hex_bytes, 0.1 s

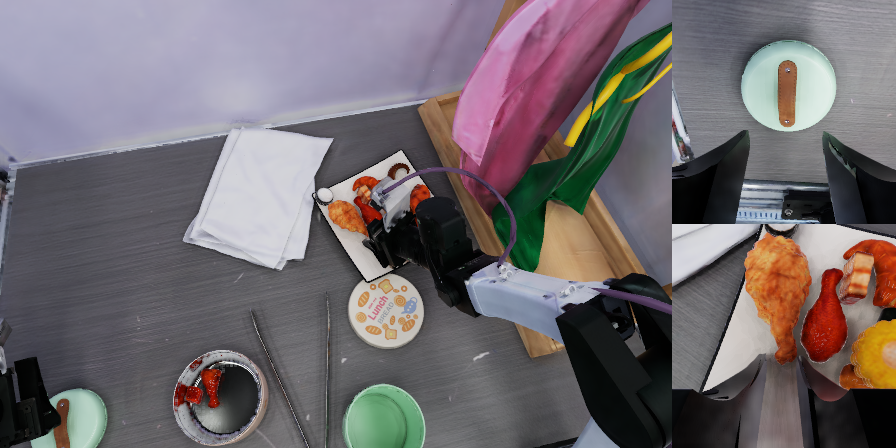R 73 739 326, -64 52 57, 68 3 73, 25. L -428 667 10, -7 96 28, 96 -1 27, 57. Camera 769, 0 90 43, 100 0 0

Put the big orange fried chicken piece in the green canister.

7C47F28128017E380EB7F80080080080080080057A
